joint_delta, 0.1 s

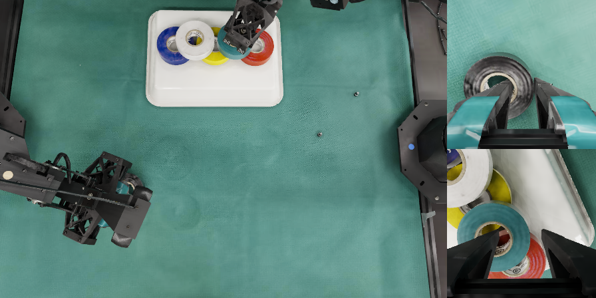R joints -29 20 8 0 46 -1, 229 -50 82, 13 22 -97, 88 -47 1, 40. L joints -21 2 48 0 25 0, -114 180 18, -9 -23 -97, -93 37 0, 22. Camera -131 3 678, 19 -3 -98, 1 -100 3

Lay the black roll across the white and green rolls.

R499472504503498498501 L510444477507575485485
